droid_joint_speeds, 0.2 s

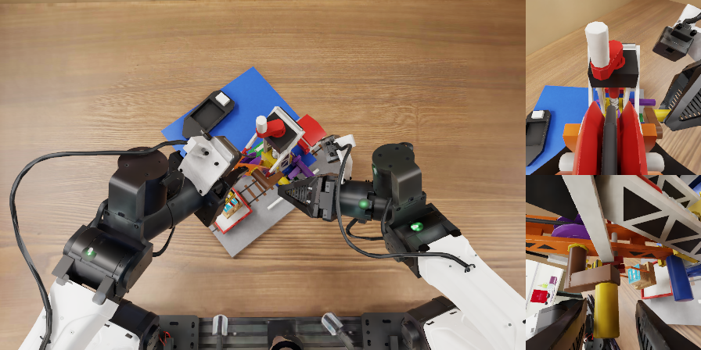R joints 22 66 27 9 -48 40, 232 -17 183, 25 91 -35, 35 -42 -84, 36. L joints -25 50 43 -24 19 12, 251 72 259, 60 -64 -48, -73 -68 -1, 27. Camera 29 21 890, 31 1 -95, -1 -100 -1

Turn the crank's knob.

[0.00, -0.01, 0.00, 0.00, 0.00, 0.00, 0.61, 0.00, 0.00, 0.00, 0.00, 0.00, 0.00, 0.76]
